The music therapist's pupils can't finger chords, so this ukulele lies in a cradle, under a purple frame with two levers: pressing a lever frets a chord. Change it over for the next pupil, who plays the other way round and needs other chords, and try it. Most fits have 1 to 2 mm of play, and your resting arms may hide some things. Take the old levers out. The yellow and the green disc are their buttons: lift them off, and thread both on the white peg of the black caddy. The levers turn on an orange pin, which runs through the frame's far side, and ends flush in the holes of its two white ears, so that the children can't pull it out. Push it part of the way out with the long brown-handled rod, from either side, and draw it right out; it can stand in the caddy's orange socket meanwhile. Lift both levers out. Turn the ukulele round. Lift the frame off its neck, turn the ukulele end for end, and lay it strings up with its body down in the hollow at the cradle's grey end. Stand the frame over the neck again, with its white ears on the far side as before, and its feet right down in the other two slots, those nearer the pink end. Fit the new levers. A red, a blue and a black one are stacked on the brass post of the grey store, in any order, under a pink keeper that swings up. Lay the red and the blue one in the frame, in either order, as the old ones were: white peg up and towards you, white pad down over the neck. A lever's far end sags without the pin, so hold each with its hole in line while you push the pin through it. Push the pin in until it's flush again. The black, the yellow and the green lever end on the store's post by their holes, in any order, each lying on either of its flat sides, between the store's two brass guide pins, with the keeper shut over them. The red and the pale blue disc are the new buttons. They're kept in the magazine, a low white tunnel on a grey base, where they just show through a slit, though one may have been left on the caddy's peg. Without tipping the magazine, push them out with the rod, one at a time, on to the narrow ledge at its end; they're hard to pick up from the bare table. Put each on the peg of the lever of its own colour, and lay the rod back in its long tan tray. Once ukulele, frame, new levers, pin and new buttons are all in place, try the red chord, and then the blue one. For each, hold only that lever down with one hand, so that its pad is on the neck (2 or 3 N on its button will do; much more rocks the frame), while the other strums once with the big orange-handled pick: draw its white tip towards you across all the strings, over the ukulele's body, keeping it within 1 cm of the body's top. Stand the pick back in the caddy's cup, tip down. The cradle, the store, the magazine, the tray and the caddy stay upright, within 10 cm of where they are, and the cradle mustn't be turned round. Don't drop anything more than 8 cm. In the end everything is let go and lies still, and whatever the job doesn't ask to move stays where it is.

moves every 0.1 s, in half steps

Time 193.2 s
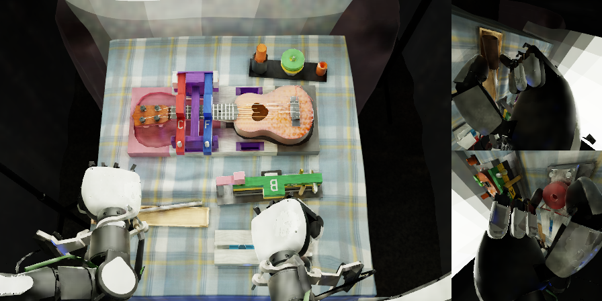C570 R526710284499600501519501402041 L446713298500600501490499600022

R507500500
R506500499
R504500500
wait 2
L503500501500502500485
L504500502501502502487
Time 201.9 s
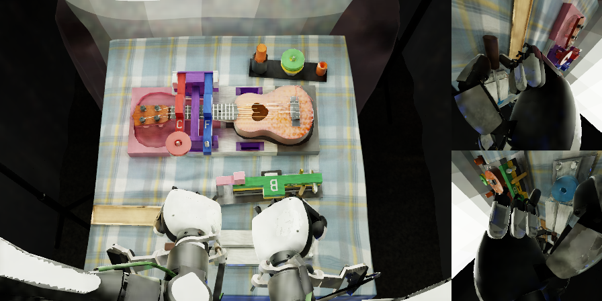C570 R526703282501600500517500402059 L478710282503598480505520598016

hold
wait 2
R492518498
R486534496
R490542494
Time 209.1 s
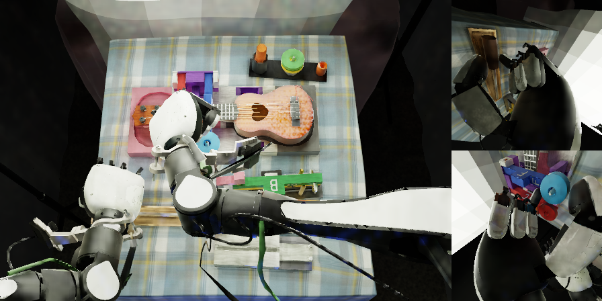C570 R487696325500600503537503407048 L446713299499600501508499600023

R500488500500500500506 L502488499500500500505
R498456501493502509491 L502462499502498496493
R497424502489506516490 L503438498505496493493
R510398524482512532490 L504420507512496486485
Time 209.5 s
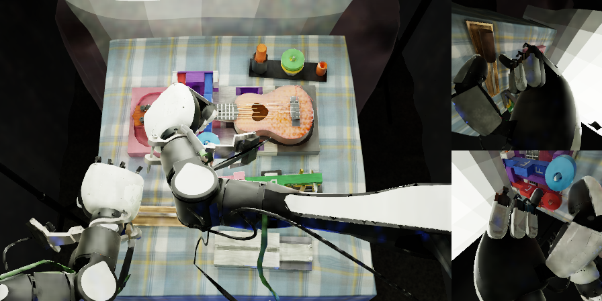C570 R485687324492600496536499407045 L447707298502600501507499600021

R529392546473516541493 L506418510518494483488
R565428580481512527500 L511432523520500491492
R597464610495508512500 L522442538522506499500
R607498618498506501500 L531454549522512501500
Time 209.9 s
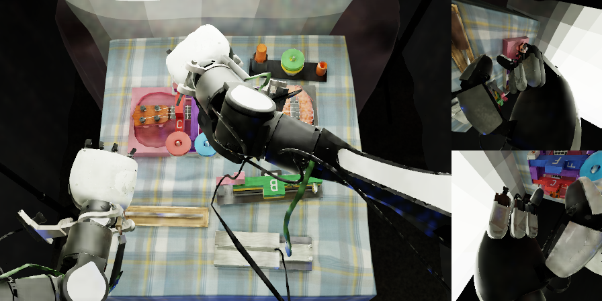C570 R495675338479597486535494406041 L449694303507599515508485598009

R601506617 L539462551520514502500
R581524622507510491500 L545472553512514500500
R566542624513512483500 L549476552505514497500
R546562614516512472500 L558482552495514491500
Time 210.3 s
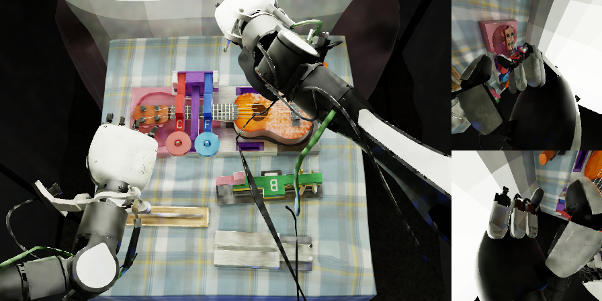C570 R512680361487599493528497404041 L457689312508598519518479596009

R521568603518510471500 L560484551487512486500
R503564568511506480500 L564488550480512482500
R492560537505502488500 L567488551475512482500
R493536516 L563492549475510482500
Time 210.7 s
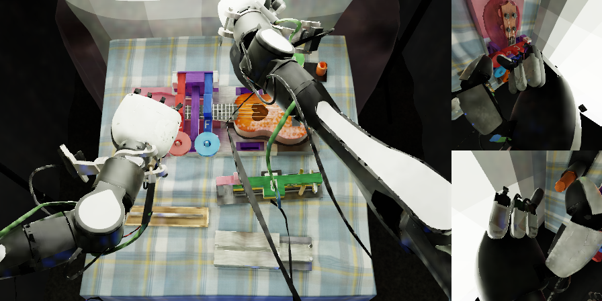C570 R514690373499600500525500403041 L466689319516599504523492597009

R496514505 L563490549477510481500
L540500532488506488500
R499496503 L522506522499502494500
L506510506
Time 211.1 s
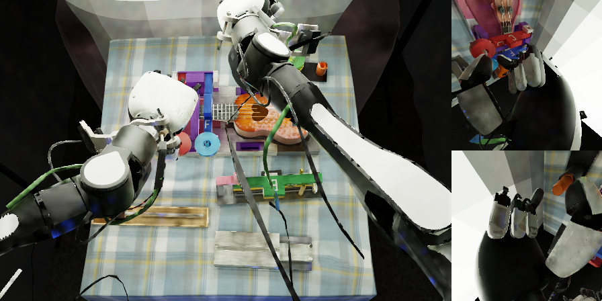C570 R514693373501600500524500403041 L475689325525597494526499596009

L503504501
hold
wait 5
R499514498501502502500
R499526498
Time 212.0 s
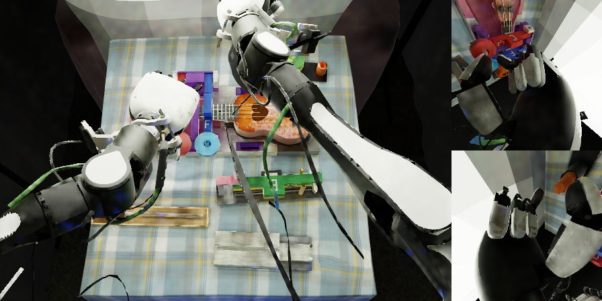C570 R513693374499600501524501403041 L475689325525597494526499596009

R499530498
R501536497
R502524499
R500512500
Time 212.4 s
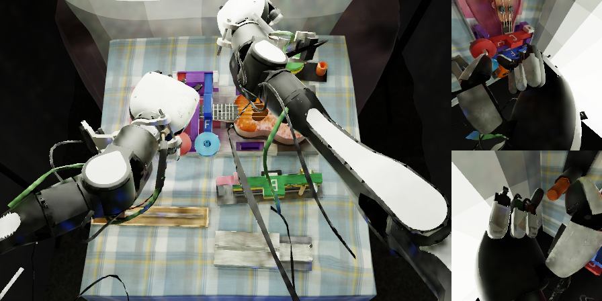C570 R513698373499600501524501403041 L475689325525597494526499596009

R500506500500500500462
R500504500500500500462
R502504499500500500475
R502504499500500500485
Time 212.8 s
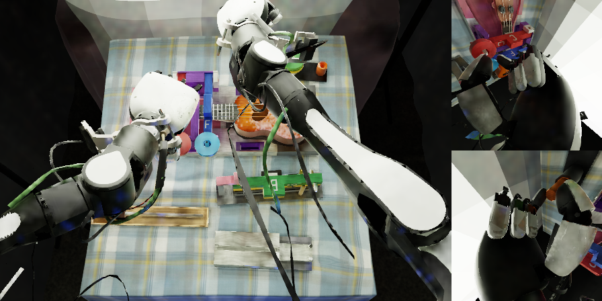C570 R513698373499600501524501403018 L475689325525597494526499596009

R502502499500500500485
R502502499500500500486
hold
hold
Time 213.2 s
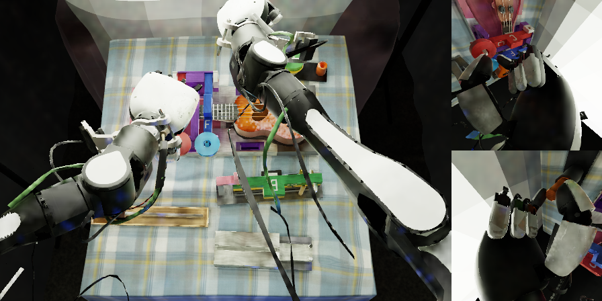C570 R513698374499600501524501403018 L475689325525597494526499596009

R502480499 L499502498
R502458499 L499504498
R497442499 L499506498
R499432503 L500508500
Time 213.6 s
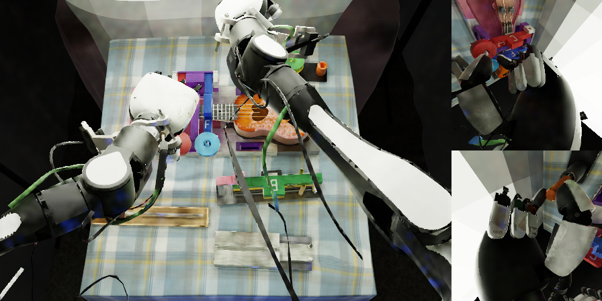C570 R513692373500600500524500403018 L475690325525597494526499597009

R503436494 L500508500
R507442484 L500506500
R517464458 L499506498
R524482437 L499506498
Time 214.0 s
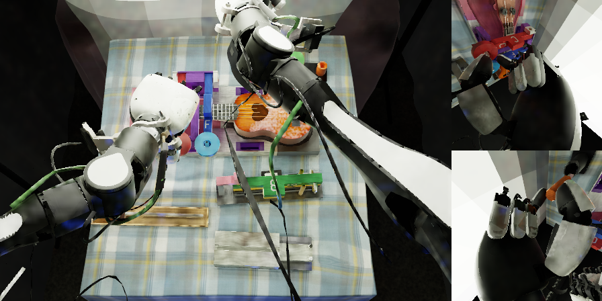C570 R513684370499600501524501403018 L475691325525597494526499597009

R531492426 L499506498
R534498424499498498490 L500506500
R528498442 L500506500
R521500457
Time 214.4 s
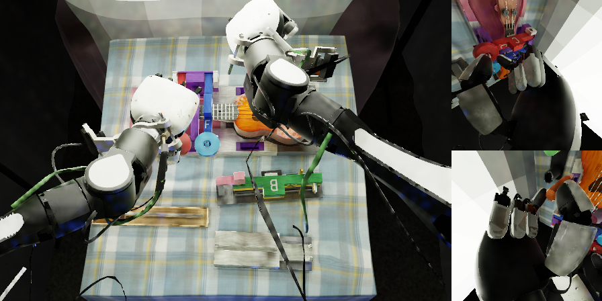C570 R518683356499600501525501403018 L475692325525597494526499596009

R511506475
R506510487
R502506496
hold
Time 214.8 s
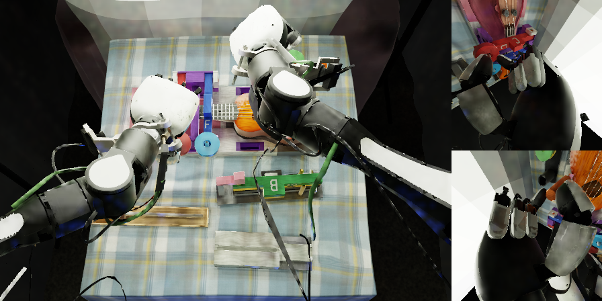C570 R519685353499600500525501403018 L475692325525597494526499596009

R501496502
R501496502
R501496502
R503496501
R502500499 L500504500
L500510500500502500500
R500504500501500497490 L499514498
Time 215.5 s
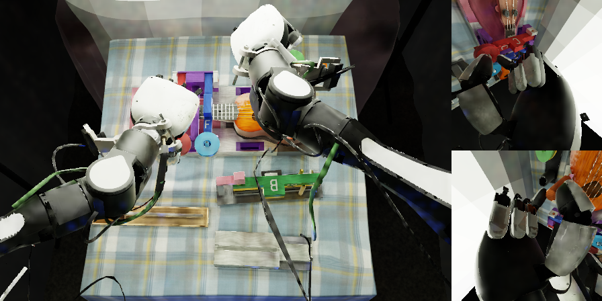C570 R519685354499600501525501403018 L475693325525597494527499596009

R500504500 L499516498
R499506498 L499516498
R499508498502500499490 L500516500
R499506498 L499516498
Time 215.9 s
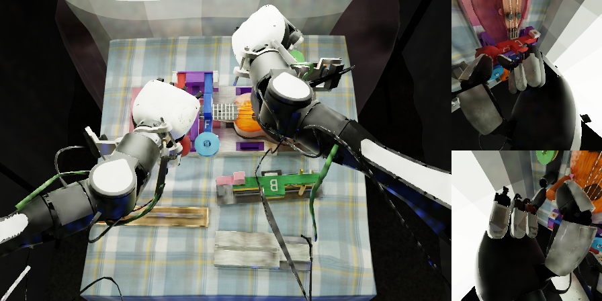C570 R520685354500600502524502403018 L475695325525597494527499596009

R498506497501500497490 L499516498
R498504497 L499512498
L499506498
hold
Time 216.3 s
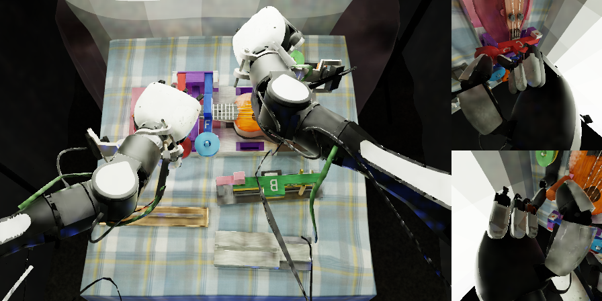C570 R520686354501600502524502403018 L475697325525597494528499596009

hold
R497506499 L500504500
R496508500 L500506500
R497506499 L498506501
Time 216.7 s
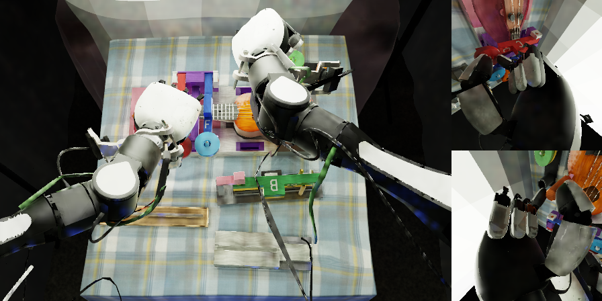C570 R520687353501600502524502403018 L475697325525597494528498596008

L499504498
L499504498
L499504498
L499504498
L499504498
L499504498
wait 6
R498500485
R499500470
